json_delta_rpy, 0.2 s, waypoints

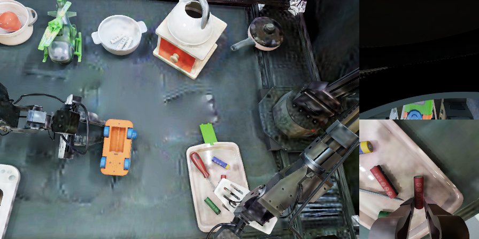R -236 -254 16, -1 1 -100, -65 -76 0, 12. L -35 59 14, -4 -91 -41, 98 -11 16, 22. Camera -253 3 713, 33 -18 -92, -7 -98 17

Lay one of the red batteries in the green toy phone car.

{"right": {"position": {"x": 5.2, "y": -1.1, "z": -1.2}, "rotation": {"roll": -0.5, "pitch": -0.1, "yaw": -0.5}, "grip": 0.00}, "left": {"position": {"x": 0.0, "y": -0.1, "z": 0.0}, "rotation": {"roll": 0.0, "pitch": 0.1, "yaw": 0.0}, "grip": 0.00}}
